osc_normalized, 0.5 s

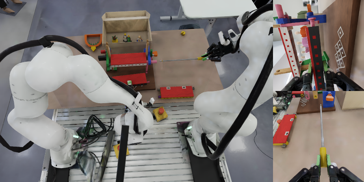R 418 -487 89, 0 77 -64, 100 0 0, 18. L 257 -3 91, 99 5 -10, -10 -1 -100, 26. Camera -193 -21 939, 43 -2 -90, -7 -100 -1

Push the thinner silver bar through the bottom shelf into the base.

[-0.133, 0.246, -0.002, 0.004, 0.002, 0.004, 1.00, 0.000, 0.000, 0.000, 0.000, 0.000, 0.000, 1.00]
